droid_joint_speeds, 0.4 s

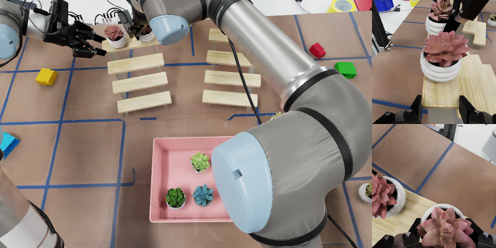R joints 114 -40 47 -119 -87 -9, 767 133 209, 31 21 -93, 55 -83 0, 62. L joints -71 -126 -79 -76 41 105, 744 283 177, 13 -76 -64, -98 -17 0, 51. Camera 165 -18 802, 41 3 -91, -1 -100 -4

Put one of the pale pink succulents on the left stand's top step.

[0.00, 0.01, -0.01, 0.01, 0.00, 0.00, 0.12, 0.00, 0.00, 0.00, 0.00, 0.00, 0.00, 0.87]
